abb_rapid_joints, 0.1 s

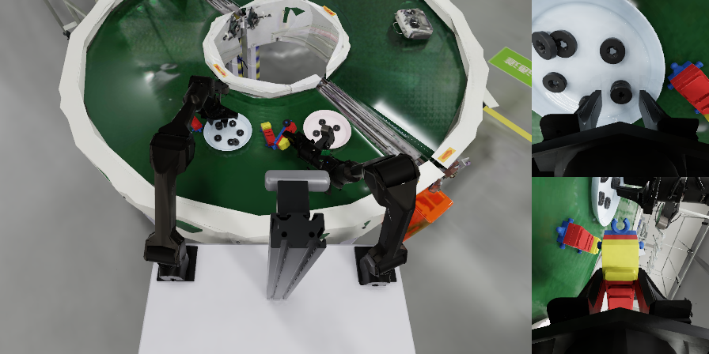R joints 24 113 -40 -22 -56 86, 404 -34 105, 72 66 -20, -2 32 95, 31. L joints -10 135 -116 -1 67 2, 508 214 29, 18 -3 -98, 17 99 0, 45. Camera -191 30 936, 47 0 -88, 3 -100 1
T_ROB_R: MoveAbsJ [24.2,112.6,-39.9,-21.8,-56.2,85.9], vmax, fine, tool0;
T_ROB_R: g_MoveTo 31.1;
T_ROB_L: MoveAbsJ [-10.4,134.6,-115.8,-0.9,66.6,1.8], vmax, fine, tool0;
T_ROB_L: g_MoveTo 45.4;

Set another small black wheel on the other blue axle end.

T_ROB_R: g_MoveTo 14.8;
T_ROB_L: g_MoveTo 15.8;
